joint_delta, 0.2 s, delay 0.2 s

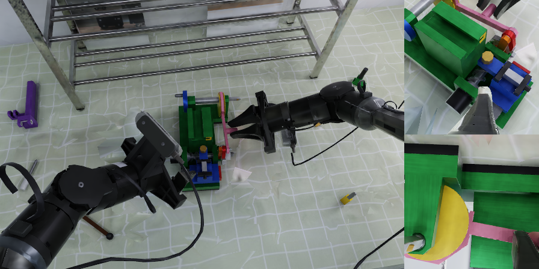R joints 7 124 -78 75 59 52, 418 -62 74, 10 87 -49, -100 7 -7, 20. L joints -21 83 -51 -57 30 75, 318 70 161, 42 -61 -68, -83 -55 -2, 60. Camera 92 59 676, 47 -7 -88, -14 -99 0

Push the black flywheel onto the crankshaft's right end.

R496492498494503508501 L500500500500500500499
